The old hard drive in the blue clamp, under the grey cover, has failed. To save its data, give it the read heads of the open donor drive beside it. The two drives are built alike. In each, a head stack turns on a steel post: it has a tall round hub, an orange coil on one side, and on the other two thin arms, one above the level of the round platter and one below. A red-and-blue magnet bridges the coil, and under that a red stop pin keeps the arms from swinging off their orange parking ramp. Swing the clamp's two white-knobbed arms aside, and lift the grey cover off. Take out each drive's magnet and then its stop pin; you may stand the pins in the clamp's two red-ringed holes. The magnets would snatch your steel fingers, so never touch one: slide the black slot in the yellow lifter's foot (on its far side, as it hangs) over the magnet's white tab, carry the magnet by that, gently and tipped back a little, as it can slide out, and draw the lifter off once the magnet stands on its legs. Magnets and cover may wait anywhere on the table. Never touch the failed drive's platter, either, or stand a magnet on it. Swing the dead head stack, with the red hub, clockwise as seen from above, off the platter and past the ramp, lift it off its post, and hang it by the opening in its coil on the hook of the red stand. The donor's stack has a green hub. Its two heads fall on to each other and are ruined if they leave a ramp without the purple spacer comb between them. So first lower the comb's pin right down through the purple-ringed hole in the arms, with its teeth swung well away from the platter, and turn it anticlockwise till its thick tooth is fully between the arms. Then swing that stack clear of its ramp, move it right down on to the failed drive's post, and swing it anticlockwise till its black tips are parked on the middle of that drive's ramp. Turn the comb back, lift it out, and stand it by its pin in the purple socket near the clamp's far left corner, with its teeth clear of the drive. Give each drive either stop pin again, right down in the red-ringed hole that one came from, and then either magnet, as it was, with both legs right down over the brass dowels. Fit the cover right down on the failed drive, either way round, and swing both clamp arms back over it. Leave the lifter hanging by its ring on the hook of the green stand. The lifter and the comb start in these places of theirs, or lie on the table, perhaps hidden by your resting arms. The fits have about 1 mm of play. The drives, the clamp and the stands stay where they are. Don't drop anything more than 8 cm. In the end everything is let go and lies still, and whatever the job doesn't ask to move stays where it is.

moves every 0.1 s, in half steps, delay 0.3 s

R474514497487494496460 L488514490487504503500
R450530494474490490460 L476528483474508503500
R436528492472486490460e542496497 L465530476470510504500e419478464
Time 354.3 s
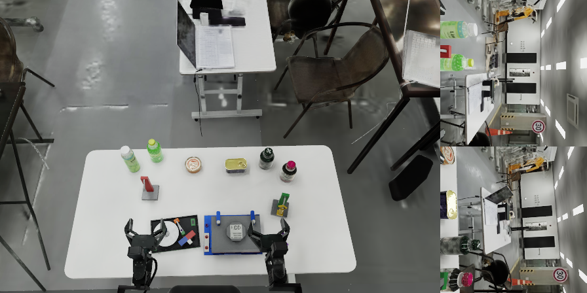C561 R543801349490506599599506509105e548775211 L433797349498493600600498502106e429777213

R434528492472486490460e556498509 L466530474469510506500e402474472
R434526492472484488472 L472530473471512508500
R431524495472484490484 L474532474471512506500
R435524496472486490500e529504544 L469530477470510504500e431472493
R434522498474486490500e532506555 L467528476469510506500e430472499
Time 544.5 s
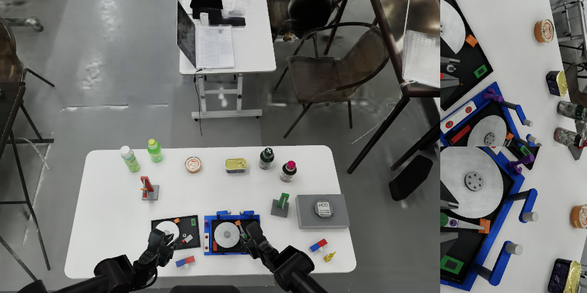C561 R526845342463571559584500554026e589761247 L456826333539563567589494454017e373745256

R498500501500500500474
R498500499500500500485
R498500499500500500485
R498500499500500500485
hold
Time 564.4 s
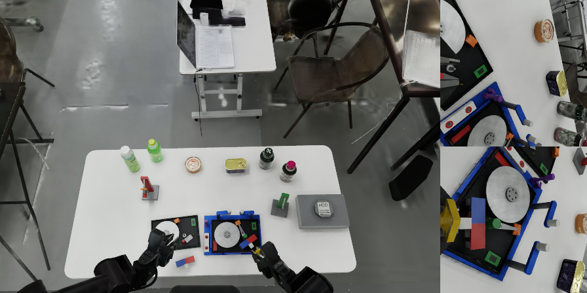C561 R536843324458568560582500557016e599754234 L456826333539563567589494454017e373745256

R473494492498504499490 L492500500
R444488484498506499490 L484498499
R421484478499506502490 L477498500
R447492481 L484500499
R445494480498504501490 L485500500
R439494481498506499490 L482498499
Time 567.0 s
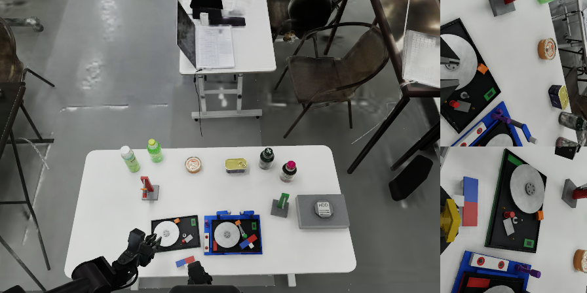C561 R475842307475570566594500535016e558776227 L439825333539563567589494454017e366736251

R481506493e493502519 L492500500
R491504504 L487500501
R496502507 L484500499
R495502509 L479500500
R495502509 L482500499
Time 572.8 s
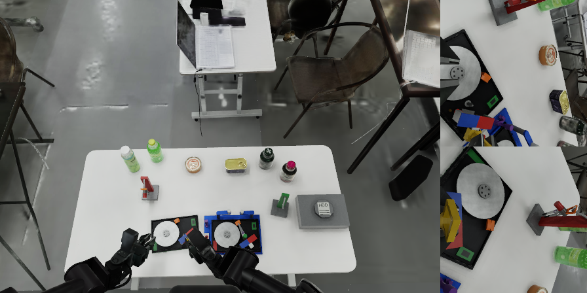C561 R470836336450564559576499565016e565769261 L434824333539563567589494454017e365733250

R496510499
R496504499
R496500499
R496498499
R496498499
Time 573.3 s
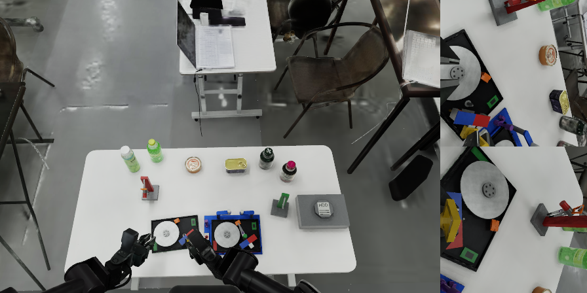C561 R470839336450564559576499565016e564769260 L434824333539563567589494454017e365733250

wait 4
R498506499498502499490
R498512499497504497490
R500516500495506496490
R501514502493504496490
R501514502493502494490
R501508504
R501502504
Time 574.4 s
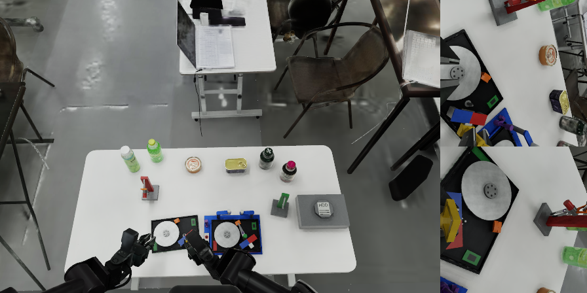C561 R469841335452566558577500563016e562770261 L434824333539563567589494454017e365733250

hold
hold
R507506490
R510510480498500501490
R510510480
R509506482
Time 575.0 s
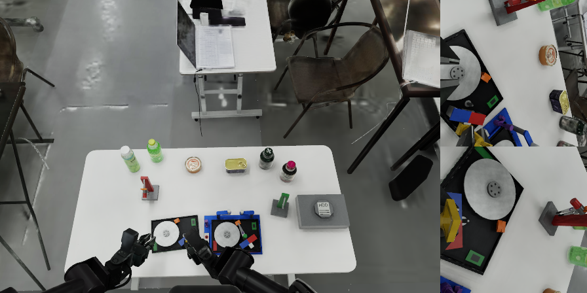C561 R469842335454568557578499563016e561770261 L434824333539563567589494454017e365733250

R510504480
R509506484
R509506484
R511506484
R514508481
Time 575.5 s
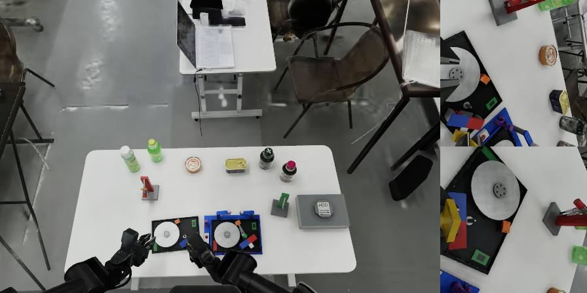C561 R471843332454568557578500563016e563770259 L434824333539563567589494454017e365733250

R514508481
R513508483
R510508488
R507508491
R506506493
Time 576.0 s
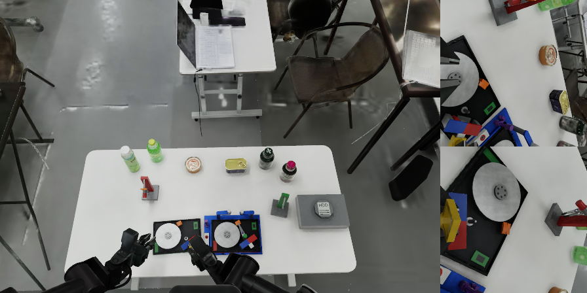C561 R473843330453567557578501563016e566770257 L434824333539563567589494454017e365733250

R506506493
R505506495
R503506497
R502504499
R502504499
hold
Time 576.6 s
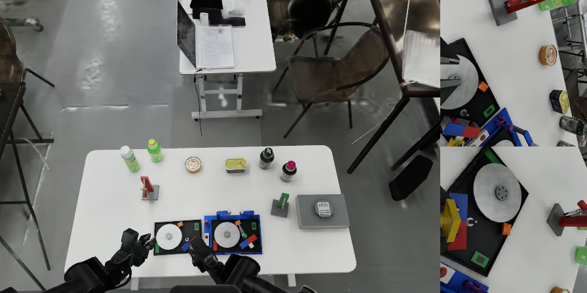C561 R474843329453568557578500563016e566770257 L434824333539563567589494454017e365733250

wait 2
R499500504499502498490
R498496508
R500500500
R500500500
R500498500
R500496500
R498494499
R498494501
R498496501
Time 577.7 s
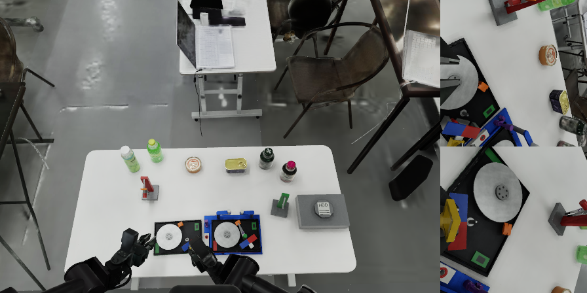C561 R473843329455569557578500563016e566770257 L434824333539563567589494454017e365733250

R498496501
R501496498
R504496493
R507496490
R507498490
R507498490
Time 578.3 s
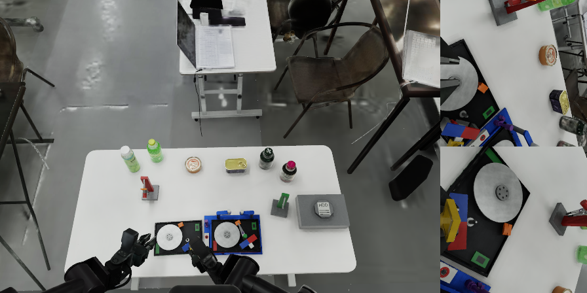C561 R474843328455569557578500563016e566770257 L434824333539563567589494454017e365733250

R508498488
R506472493
R504448499
R503468505500502500490
R498490508501504502490
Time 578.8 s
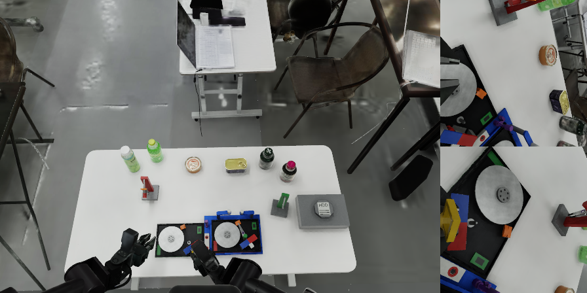C561 R476843325455569556578500563016e569770255 L434824333539563567589494454017e365733250

R497506503500504500490
R498506501498504499490
R495500505
R490496512
R487492517
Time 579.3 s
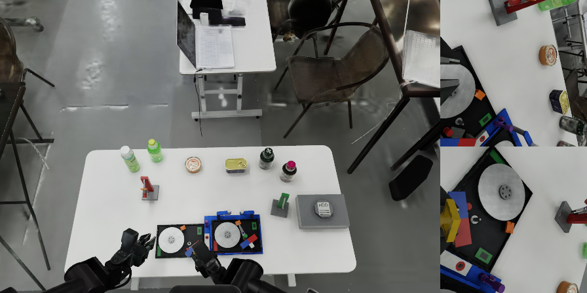C561 R478841323458571556579499561016e571769254 L434824333539563567589494454017e365733250

R486492521
R489492518
R492492512
R495492509
R495492509
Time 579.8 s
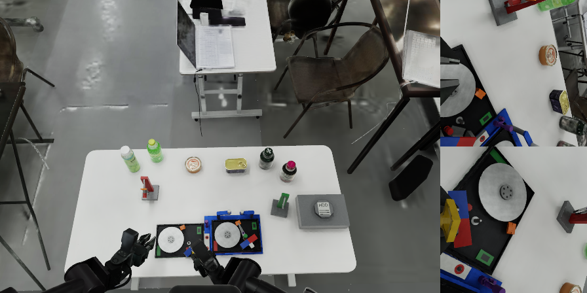C561 R476842324458572555580500561016e569770255 L434824333539563567589494454017e365733250

R495492509
R495492509
R495492509
R495492509
R495492509
R498492508505498504490
R498492508509496507490
R499494504510494507490
R501496498509492507490
R501496498509492507490
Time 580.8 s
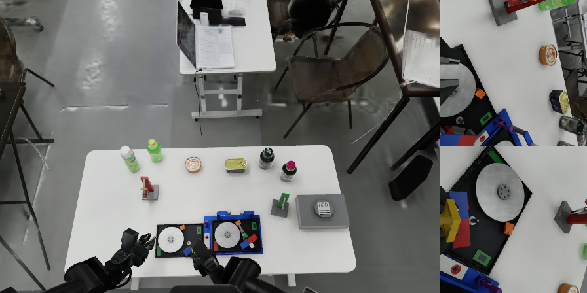C561 R476842325457571556579500561016e569770255 L434824333539563567589494454017e365733250

R500494500510494507490
R499496498509494507490
R499496496509492505490
R498494501507496504490
R498496501
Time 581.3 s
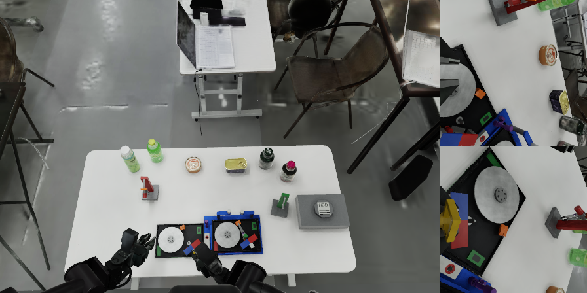C561 R477842325450564558575499566016e572769254 L434824333539563567589494454017e365733250

R495494503
R495492503
R495492503
R495494503
R495494503
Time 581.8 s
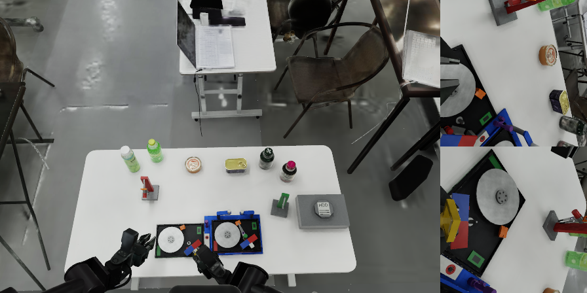C561 R477842324448562559574498567016e573769253 L434824333539563567589494454017e365733250

R498496501
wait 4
R498496506
R497494510
R496494513498502499490
R496494513
R498492514498502501490
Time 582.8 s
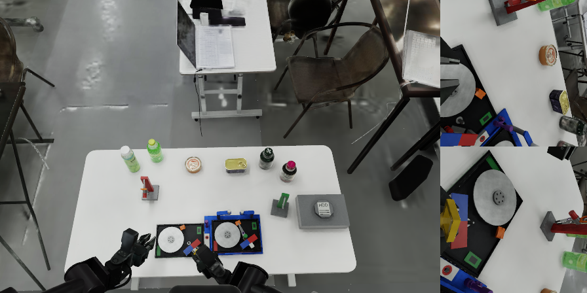C561 R477841325447561559574498567016e573769253 L434824333539563567589494454017e365733250

R500494515
R497496512
R495498509499502498490
R495500509
R495500511
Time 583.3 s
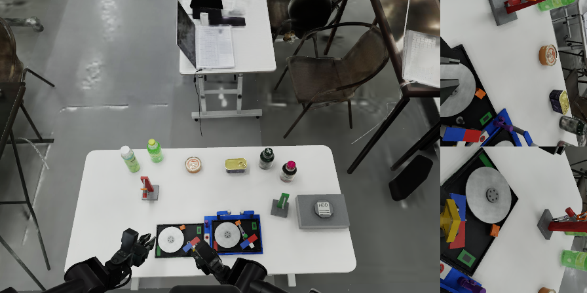C561 R475840327447561559574500567016e572769255 L434824333539563567589494454017e365733250

R498504501498500499490
R502510492
R502508492496500499490
R502508494
R502504499
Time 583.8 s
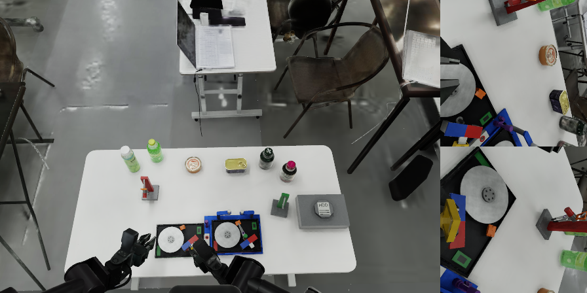C561 R474840329448562559575500567016e570769256 L434824333539563567589494454017e365733250

hold
hold
hold
hold
hold
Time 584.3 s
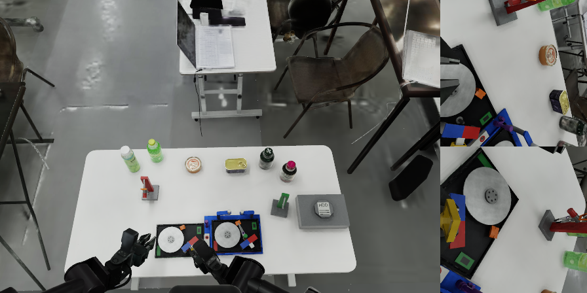C561 R474840328448563558575500567016e570769256 L434824333539563567589494454017e365733250

hold
R500498500503500503490
R499494502507500506490
R502496501507500506490
R501494498507500506490
R500496494505504505490
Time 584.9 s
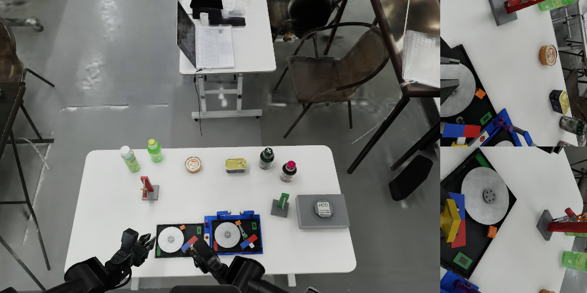C561 R474840328447562559575500567016e570769255 L434824333539563567589494454017e365733250

R501500490505508504490
R501502490504512501490
R499502487503514503490
R497500487503514503490
R497502487503514503490
